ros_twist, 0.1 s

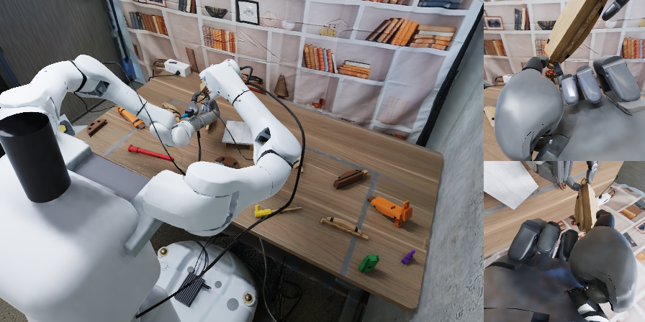R 656 127 302, 17 71 -68, -80 50 33, 57, tips -67 -132 233, -66 -203 232, -28 -136 138, -7 -141 132, 7 -152 120. L 661 208 208, 69 43 58, 69 -61 -38, 11, tips -59 157 216, -61 178 218, -32 148 126, -15 158 120, 5 162 111. Camera -231 -439 965, 60 31 -73, 46 -89 0

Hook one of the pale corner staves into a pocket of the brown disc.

right_twist: {linear: {x: 0.000, y: 0.000, z: 0.000}, angular: {x: 0.00, y: 0.00, z: 0.00}}
right_gripper: {position: 0.059}
right_thumb: {thumb_x: 0.000, thumb_y: 0.000, thumb_z: 0.000}
right_index: {index_x: 0.000, index_y: 0.000, index_z: 0.000}
right_middle: {middle_x: 0.000, middle_y: 0.000, middle_z: 0.000}
right_ring: {ring_x: 0.000, ring_y: 0.000, ring_z: 0.000}
right_little: {little_x: 0.000, little_y: 0.000, little_z: 0.000}
left_twist: {linear: {x: 0.000, y: 0.000, z: 0.000}, angular: {x: 0.00, y: 0.00, z: 0.00}}
left_gripper: {position: 0.000}
left_thumb: {thumb_x: 0.000, thumb_y: 0.000, thumb_z: 0.000}
left_index: {index_x: 0.000, index_y: 0.000, index_z: 0.000}
left_middle: {middle_x: 0.000, middle_y: 0.000, middle_z: 0.000}
left_ring: {ring_x: 0.000, ring_y: 0.000, ring_z: 0.000}
left_little: {little_x: 0.000, little_y: 0.000, little_z: 0.000}
